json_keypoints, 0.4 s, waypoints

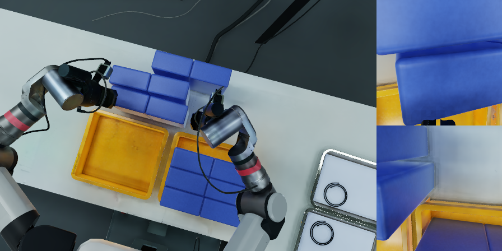R 437 -94 260, 6 20 -98, 0 -98 -20, 0. L 440 246 261, 12 -28 -95, -7 -96 28, 0. Camera 338 -70 1269, 8 3 -100, 26 -97 -1
{"right": {"points": [429.9, -117.8, 377.6, 436.7, -84.0, 262.2, 436.8, -103.6, 258.2]}, "left": {"points": [425.5, 280.1, 375.3, 439.0, 236.6, 263.8, 440.3, 255.8, 258.3]}}

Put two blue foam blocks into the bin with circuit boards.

{"right": {"points": [451.3, -65.2, 379.0, 451.6, -34.3, 262.6, 451.4, -54.0, 259.1]}, "left": {"points": [447.6, 333.0, 372.8, 456.1, 285.8, 262.3, 456.8, 304.8, 256.1]}}
